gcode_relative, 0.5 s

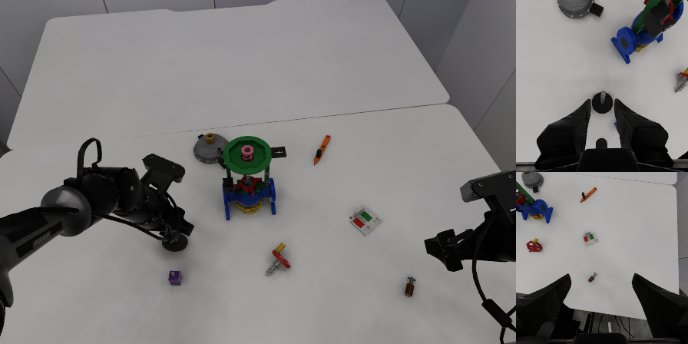R 241 -301 174, 49 9 -87, 18 -98 -1, 99. L 369 174 82, 27 -18 -94, -54 -84 1, 36. Camera 14 44 688, 60 -6 -80, -10 -99 0

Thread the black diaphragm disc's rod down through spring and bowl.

T1 G91 G1 X0.0 Y0.0 Z0.0 A0.0 B0.0 C0.0 S99.6
T2 G91 G1 X-0.6 Y-0.6 Z-6.8 A1.4 B1.5 C-0.4 S36.5
